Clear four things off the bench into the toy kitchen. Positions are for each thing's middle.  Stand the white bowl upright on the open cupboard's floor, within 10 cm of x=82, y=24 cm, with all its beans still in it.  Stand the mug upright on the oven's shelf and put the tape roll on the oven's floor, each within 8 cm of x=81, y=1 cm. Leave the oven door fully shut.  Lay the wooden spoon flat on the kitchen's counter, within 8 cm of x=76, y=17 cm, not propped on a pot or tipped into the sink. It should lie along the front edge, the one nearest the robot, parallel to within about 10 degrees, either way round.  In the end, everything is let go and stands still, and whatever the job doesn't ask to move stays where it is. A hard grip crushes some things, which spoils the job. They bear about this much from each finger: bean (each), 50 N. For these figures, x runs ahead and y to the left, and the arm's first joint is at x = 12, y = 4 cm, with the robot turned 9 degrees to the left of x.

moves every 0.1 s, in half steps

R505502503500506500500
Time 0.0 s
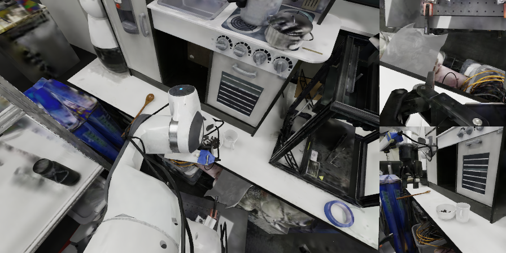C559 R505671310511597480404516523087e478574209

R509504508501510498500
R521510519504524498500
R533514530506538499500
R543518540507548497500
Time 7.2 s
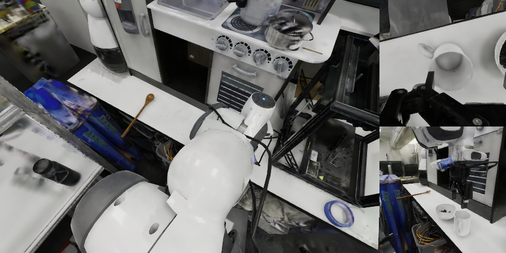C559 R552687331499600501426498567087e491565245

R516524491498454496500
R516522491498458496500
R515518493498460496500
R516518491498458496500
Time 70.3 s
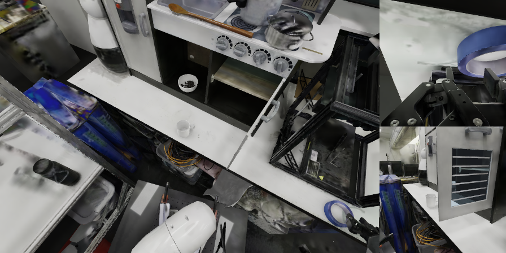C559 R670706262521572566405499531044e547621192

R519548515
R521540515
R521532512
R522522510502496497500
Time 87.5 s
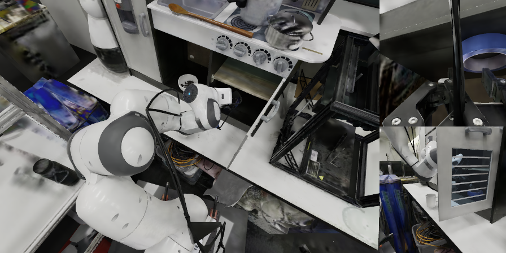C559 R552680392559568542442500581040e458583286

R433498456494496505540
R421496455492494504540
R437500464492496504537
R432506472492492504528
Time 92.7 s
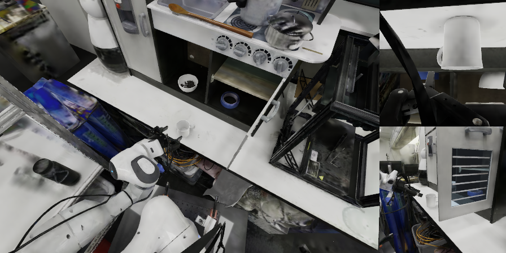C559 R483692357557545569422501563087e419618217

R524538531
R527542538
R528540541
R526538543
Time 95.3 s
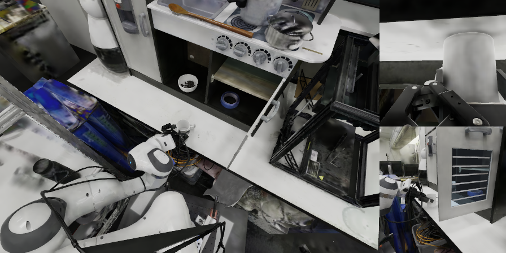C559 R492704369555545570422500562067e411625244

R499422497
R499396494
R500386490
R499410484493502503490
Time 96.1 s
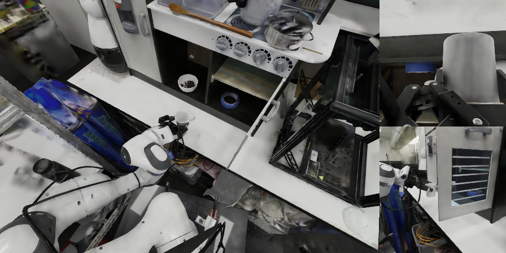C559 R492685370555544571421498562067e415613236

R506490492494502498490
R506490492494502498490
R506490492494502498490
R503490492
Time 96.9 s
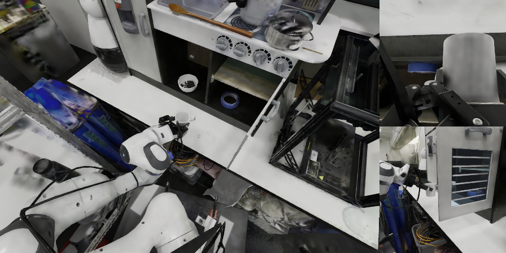C559 R492684368555546570422501562067e417610235

hold
hold
hold
hold
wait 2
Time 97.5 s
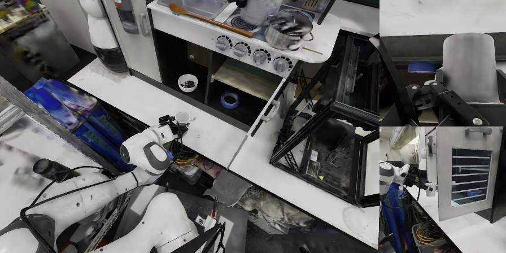C559 R492684368555546569422500562067e417610235

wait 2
R509488501
R518474503
R543440505501504498490
R563412507
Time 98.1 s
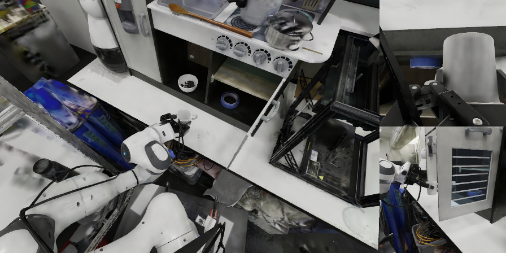C559 R496679369557544570422500563067e418609235

R579392509499506502490
R584390505497506505490
R585392503494506505490
R583396504493504507490
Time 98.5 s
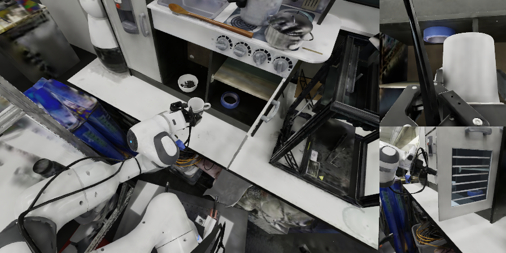C559 R510659370561542568426500567067e423600236

R579396509493504507490
R577394512494504505490
R576400521494502505490
R577406526495502504490
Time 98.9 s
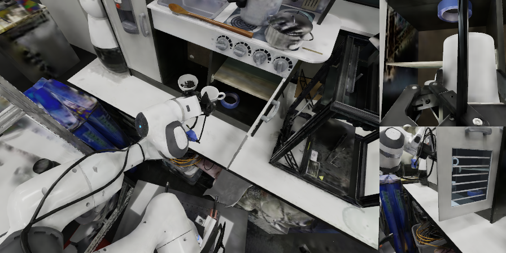C559 R523642371562543565428499570067e431591237

R575426535493502503490
R577444543
R560466539
R566482548
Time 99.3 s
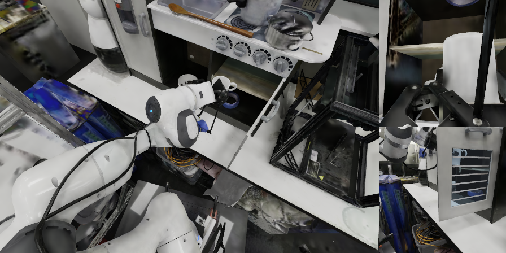C559 R533633374563545563429499571067e437584241

R569494558497500501490
R555498550
R560500561
R563502568
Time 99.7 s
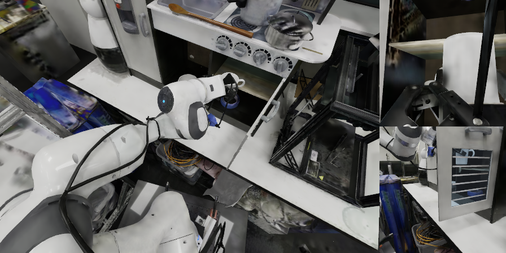C559 R541633380564546561431500572067e442581251

R548500557
R552502562501496498490
R555502565
R557502569
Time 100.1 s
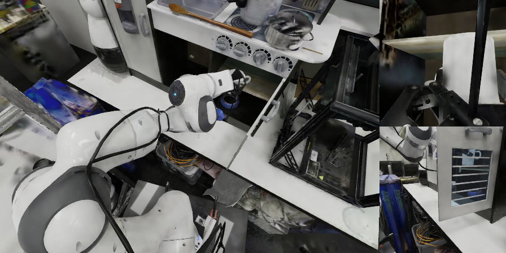C559 R549635386564547561431501572067e447579261

R560502571
R555502568
R551502564504496498490
R534498550506496499490
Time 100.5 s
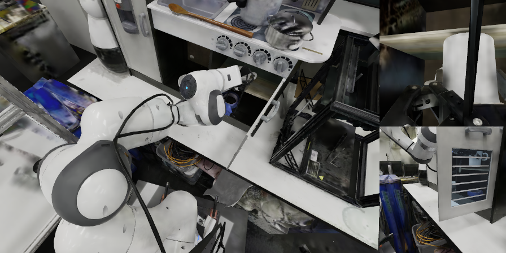C559 R557637393565547560432501573067e453579271

R529496547506494499490
R524496543506494499490
R522496542503494499490
R519494535503494499490
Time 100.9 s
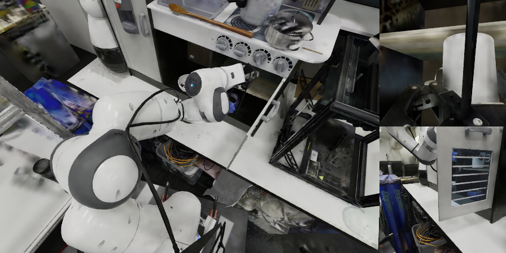C559 R560638397565547560432501573067e456579276

R516494533506494499490
R514496529506494499490
R514498529506496499490
R512498528506496499490
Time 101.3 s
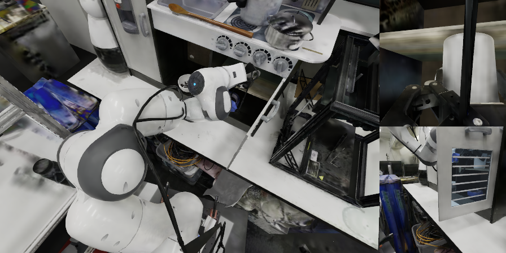C559 R562640399565547560431501573067e458579279

R510498524506496499490
R507500522506496499490
R505500518506496499490
R501498516
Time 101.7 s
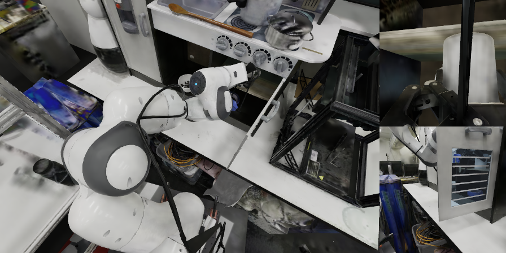C559 R563640400565546561431501572067e459580280

R501498513
R501498513
R501498513
R501498513
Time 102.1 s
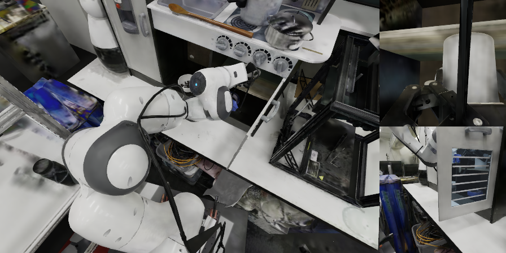C559 R563640401564546561431501572067e459580281

R502498511
R502498508
R499498504
hold
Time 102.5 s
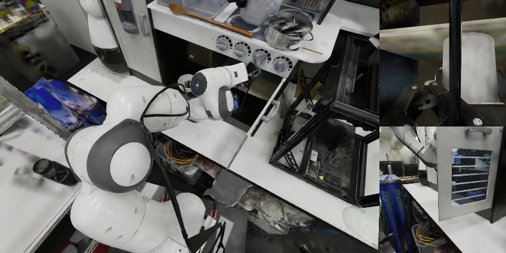C559 R564640402564545562430500571067e460580282

hold
hold
hold
R500498500500500500520
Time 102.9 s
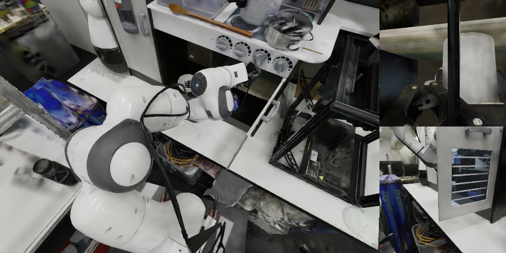C559 R563640402564545562430500572067e460580282

R500498500500500500520
R500498500500500500520
R501500498499500502514
R501504496499500502505
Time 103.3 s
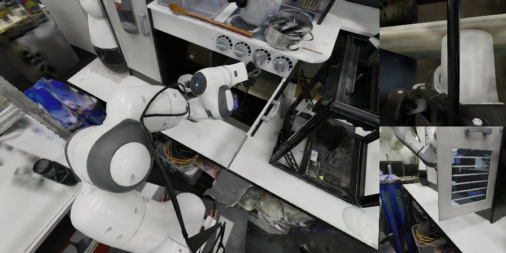C559 R563639402564545563430500571088e460580282

R501504496
R501504496
R501504496
R501504496
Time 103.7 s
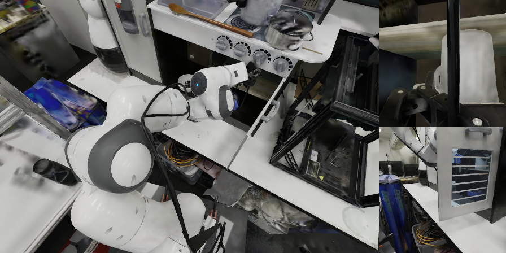C559 R563639402563545563430499571087e460580281

R501504496
R501504496
R501504496
R495500489
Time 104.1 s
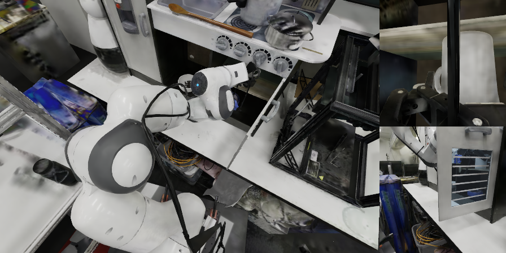C559 R563640402563545563430499571087e460579281

R487496484
R467486467
R449480455
R434476440
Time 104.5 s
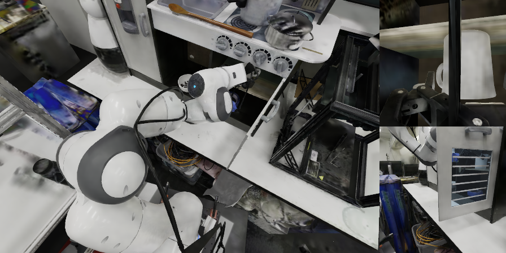C559 R560637398563545563430499571087e457578276

R427474433
R443480441
R446472438
R449464433
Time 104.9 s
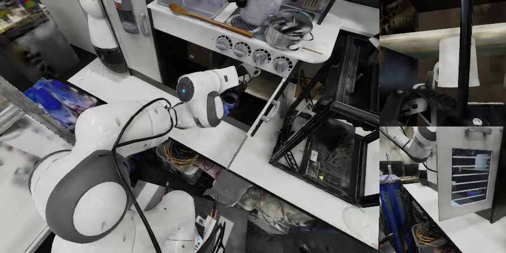C559 R550634391561547564428498570087e452577264

R445456428498504496500
R443428417497502498460
R447406408496500499460
R453382402493498503460
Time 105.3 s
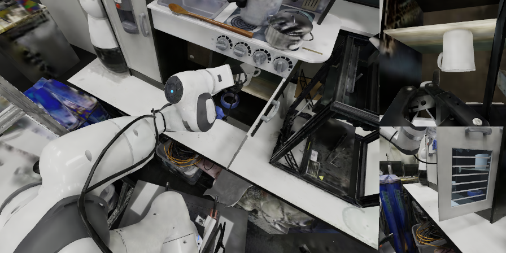C559 R544625381561548563428500570070e448576247

R459372401494496505460
R461372405493494507460
R462376411493492507460
R466400430494492508460
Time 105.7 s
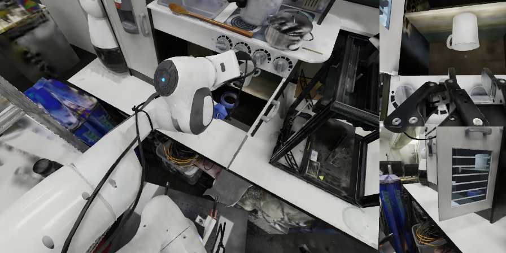C559 R540606368559552562427501568033e449578227

R470424448495494507462
R476458469497496505471
R481480485498496503480
R485492494498496503489
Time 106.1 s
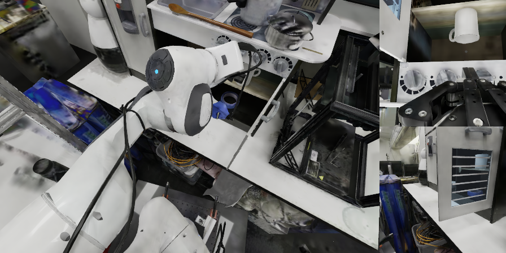C559 R538599363558553562426501567001e449580220

R487496498
R487496498
R487494498
R488494496
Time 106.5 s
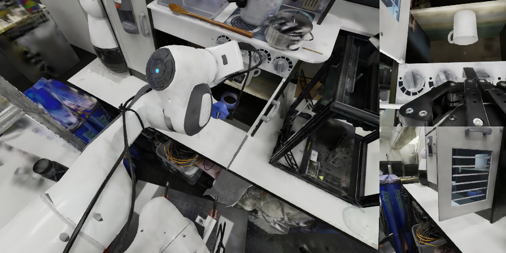C559 R538600363556554562425501567000e449580220

R491494496
R495496497
hold
hold
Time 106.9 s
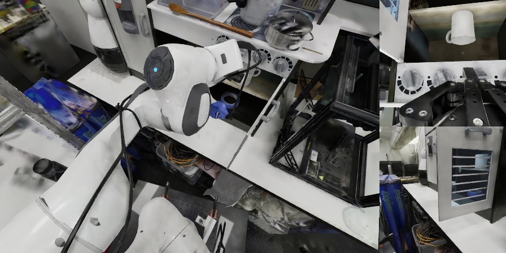C559 R537599363555555563425500566000e449580219

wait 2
R507502486499496502500
R514502473496492502500
R524502448493484503500
R530506428492476504500
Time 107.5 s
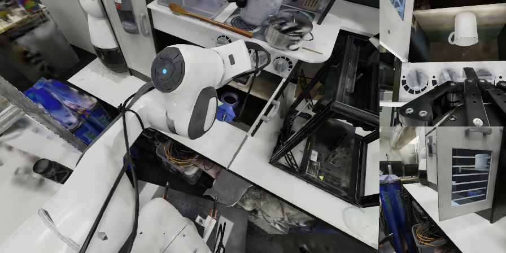C559 R540598358552557564422501563000e452580215

R531508420491474506500
R530510414488472506500
R529510413489470505500
R527510412489468505500
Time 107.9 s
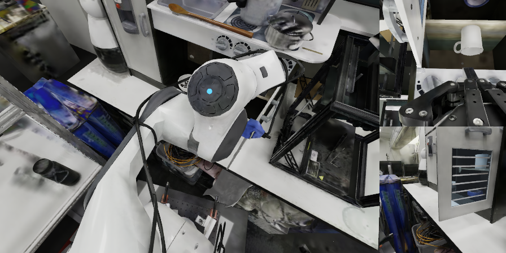C559 R546598346541563566414502551000e460582204

R517508434493476503500
R517508434492476504500
R521508432491476503500
R527506422489472505500
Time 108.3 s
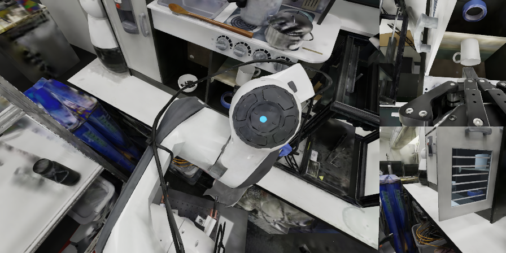C559 R550600334530567568408502539000e465586195

R525500439493478503500
R526496438493478503500
R528498434491476503500
R535500425488474504500
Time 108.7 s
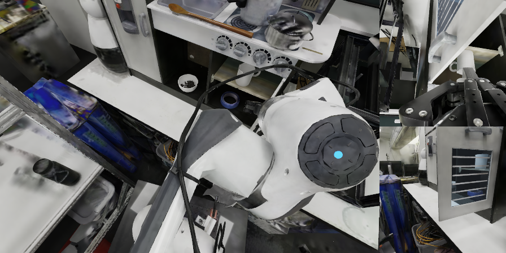C559 R554601324519571568404500527000e469589190

R531496444492482502500
R532514447493484500500
R531538448491484499500
R528540456491488499500
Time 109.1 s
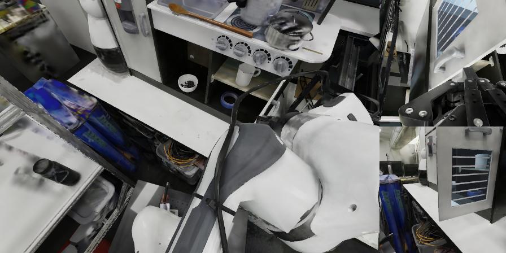C559 R557603315510573567401498516000e472591187

R523558470494494498500
R515574486495498497500
R509586494495500497500
R498584506497502493500
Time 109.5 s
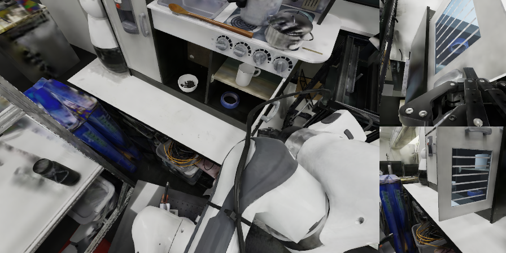C559 R558613312505575566401496512000e473593185

R493576514498504492500
R480556525501506491500
R471538531501508491500
R457520545504512491500
